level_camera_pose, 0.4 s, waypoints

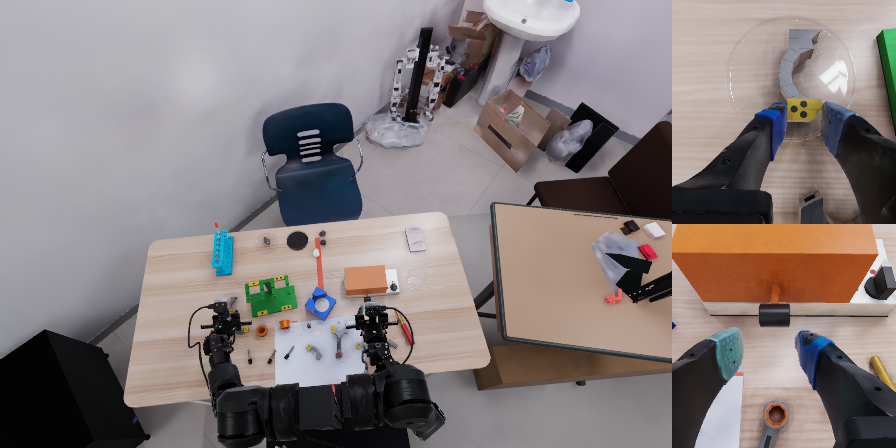R 82 1177 354, -7 52 85, 100 0 8, 33. L -392 1232 354, -5 71 71, 100 -1 8, 21. Camera 1251, -2 87 50, 100 2 0
R520794338493552585600500508033 L402808338495571571600499508021

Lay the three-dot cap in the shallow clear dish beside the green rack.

R520794338493553585600500508034 L401809338495571570600500507000
